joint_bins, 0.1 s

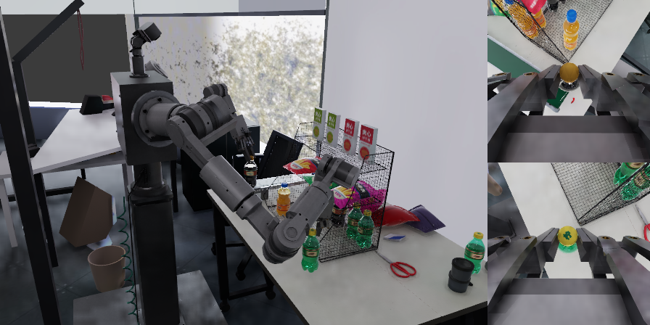R joints 110 -46 -85 -99 72 94 -34, 429 -379 175, 19 42 -89, 90 -43 0, 26. L joints 48 73 -64 -115 -45 104 -12, 454 225 246, 26 -39 -88, -83 -55 0, 26. Camera -236 -1394 862, 35 87 -34, 93 -38 0

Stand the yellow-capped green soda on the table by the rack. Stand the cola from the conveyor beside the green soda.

139 120 119 126 124 132 131 41 126 135 136 128 130 128 128 43
